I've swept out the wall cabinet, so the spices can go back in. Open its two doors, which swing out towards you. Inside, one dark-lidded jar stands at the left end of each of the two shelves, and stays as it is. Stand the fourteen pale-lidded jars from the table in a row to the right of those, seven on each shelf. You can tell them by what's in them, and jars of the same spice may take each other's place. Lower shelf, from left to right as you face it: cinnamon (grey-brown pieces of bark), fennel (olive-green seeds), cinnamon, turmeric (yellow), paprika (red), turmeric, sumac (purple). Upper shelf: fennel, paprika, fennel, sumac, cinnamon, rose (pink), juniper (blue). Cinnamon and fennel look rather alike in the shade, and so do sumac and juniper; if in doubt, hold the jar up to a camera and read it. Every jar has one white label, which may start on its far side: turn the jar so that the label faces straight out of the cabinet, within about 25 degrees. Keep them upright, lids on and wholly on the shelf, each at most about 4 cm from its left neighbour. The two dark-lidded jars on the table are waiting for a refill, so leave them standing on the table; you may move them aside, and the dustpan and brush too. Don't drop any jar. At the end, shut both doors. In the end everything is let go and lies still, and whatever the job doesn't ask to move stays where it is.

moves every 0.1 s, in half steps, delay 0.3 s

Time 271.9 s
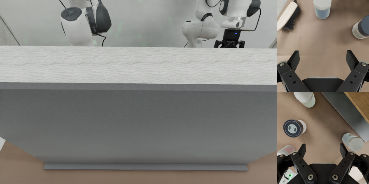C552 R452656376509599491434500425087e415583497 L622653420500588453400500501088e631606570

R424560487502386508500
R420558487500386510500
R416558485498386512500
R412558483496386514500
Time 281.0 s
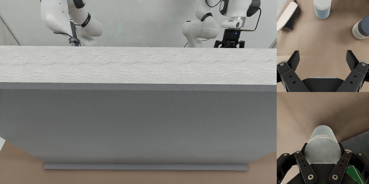C552 R414695356500600500588500453077e407593471 L622653420500588453400500501088e631606570

R582464523502594500490
R586462527502606500490
R584462529502612500490
R582460531500616502490
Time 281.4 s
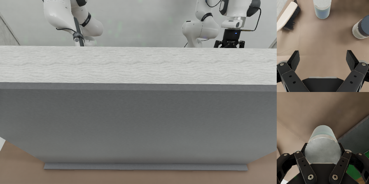C552 R422691358501600500568499427077e409592473 L622653420500588453400500501088e631606570

R576460531500618502490
R574462531500618502490
R570464534502618500490
R566466534502618500490
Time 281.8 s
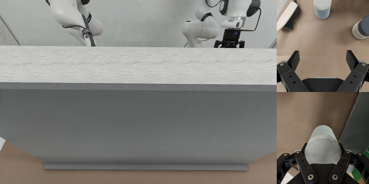C552 R436689361501600500519500402077e413591474 L622653420500588453400500501088e631606570

R564468532500620500490
R562468532500620502490
R560468532500616500490
R556470532502610500490
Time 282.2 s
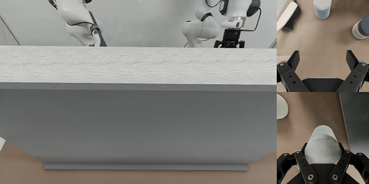C552 R448687365501600500460500408077e416591476 L622653420500588453400500501088e631606570

R546470530502596500490
R536472526500584500490
R526482520500566500490
R518492518500552500490
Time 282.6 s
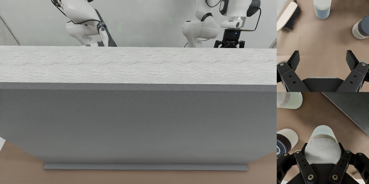C552 R458686368501600500417501445077e419590477 L622653420500588453400500501088e631606570

R510516514500536500490
R506540510500526500490
R504548506498518500490
R504548500498512500490
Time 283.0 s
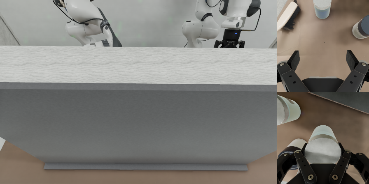C552 R463687370500600501404501473077e420590478 L622653420500588453400500501088e631606570

R506544496498508500490
R506538492496508500490
R506526492496508500490
R506514492496508500490
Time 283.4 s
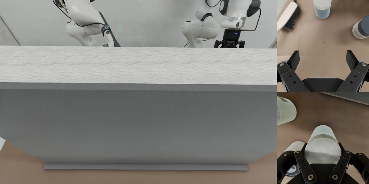C552 R462696372500600502402501479077e420591477 L622653420500588453400500501088e631606570

R506506492496506500490
R506502492496506500490
R504500492496506502490
R504500494496506502490
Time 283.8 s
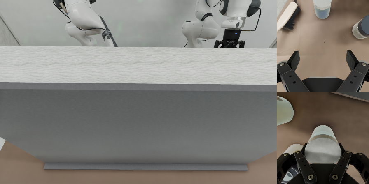C552 R463700372501600502402501480077e421592475 L622653420500588453400500501088e631606570

R504500494496506502490
R504500494496506502490
R504500494496506502490
R504500494
R502500496
hold
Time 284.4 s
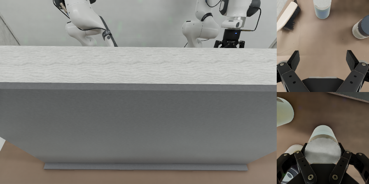C552 R463700372501600501402501481077e421592475 L622653420500588453400500501088e631606570

hold
hold
hold
R498500498500500500514
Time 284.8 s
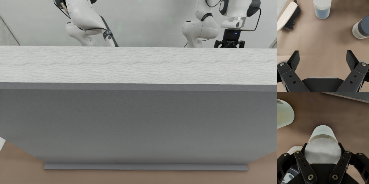C552 R464700372500600500402500482077e422592475 L622653420500588453400500501088e631606570

R498500498500500500510
R498500498500500500510
R498500498500500500509
hold
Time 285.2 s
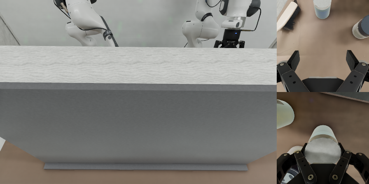C552 R464700371500600500402500483078e422592475 L622653420500588453400500501088e631606570

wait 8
R498484502
R498468502
R500450502
R500434502
R500408504500496500500
R498388504
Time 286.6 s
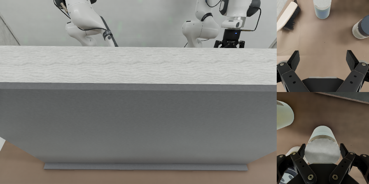C552 R463699371500600500401500483087e421592476 L622653420500588453400500501088e631606570

R496390502498486500500
R492398498496476498500
R486418490492458496500
R480436484488446494500
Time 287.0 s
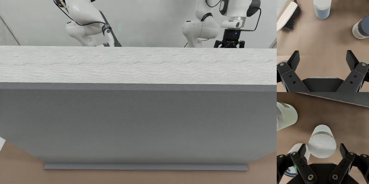C552 R463689370500600499402500483087e421590478 L622653420500588453400500501088e631606570

R476444480484430490500
R476444476478418486500
R480450480474414476500
R480458490472414470500
